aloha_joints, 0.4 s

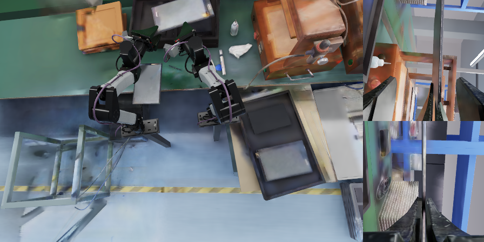R joints 16 70 30 37 -8 -90, 389 -110 437, 91 41 -5, 5 1 100, 3. L joints -15 81 37 40 14 -90, 392 26 424, 87 -48 -8, 8 -1 100, 53. Camera -266 -146 1281, 24 11 -96, -10 -98 -14
[-0.269, 1.416, 0.641, 0.697, 0.238, -1.579, 0.61, 0.279, 1.217, 0.525, 0.643, -0.140, -1.567, 0.04]

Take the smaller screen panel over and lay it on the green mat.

[-0.288, 1.470, 0.709, 0.709, 0.194, -1.580, 0.60, 0.279, 1.217, 0.525, 0.643, -0.140, -1.567, 0.00]
